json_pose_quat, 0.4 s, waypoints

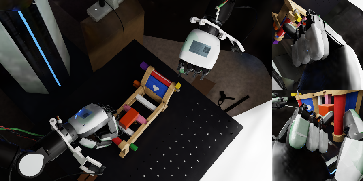R 450 -91 117, 7 31 -95, 6 -95 -31, 16, tips 38 93 69, 39 51 73, 24 75 5, 40 72 -8, 55 70 -19. L 472 211 170, -40 -5 -92, 35 -93 -10, 33, tips 17 -102 82, 17 -43 83, 14 -73 18, 31 -73 7, 48 -74 -3. Camera 647 -201 913, -28 30 -91, 73 68 0
{"right": {"position": [0.450, -0.091, 0.117], "rotation": [0.158, -0.986, -0.026, -0.041], "gripper": 0.016, "thumb": [0.038, 0.093, 0.069], "index": [0.039, 0.051, 0.073], "middle": [0.024, 0.075, 0.005], "ring": [0.040, 0.072, -0.008], "little": [0.055, 0.070, -0.019]}, "left": {"position": [0.472, 0.211, 0.170], "rotation": [0.012, -0.961, -0.185, 0.205], "gripper": 0.033, "thumb": [0.017, -0.102, 0.082], "index": [0.017, -0.043, 0.083], "middle": [0.014, -0.073, 0.018], "ring": [0.031, -0.073, 0.007], "little": [0.048, -0.074, -0.003]}}

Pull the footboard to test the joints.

{"right": {"position": [0.451, -0.101, 0.098], "rotation": [0.193, -0.980, -0.023, -0.034], "gripper": 0.000, "middle": [0.023, 0.075, 0.004], "little": [0.055, 0.070, -0.020]}, "left": {"gripper": 0.038, "index": [0.018, -0.043, 0.083]}}
